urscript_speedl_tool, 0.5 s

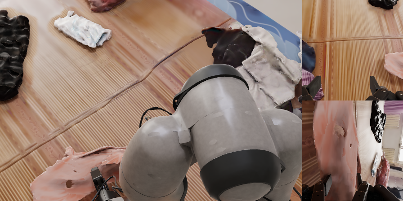R -168 991 364, -37 47 80, -22 -88 41, 51. L -470 713 120, -28 89 37, 80 0 60, 89. Camera 1059, 0 84 55, 100 0 0

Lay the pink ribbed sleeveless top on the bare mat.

speedl(in_tool([0.022, -0.052, 0.018, 0.00, -0.01, 0.00]), a=5) # right
rq_move(154) # right
speedl(in_tool([0.000, 0.000, 0.000, 0.00, 0.00, 0.00]), a=5) # left
rq_move(0) # left
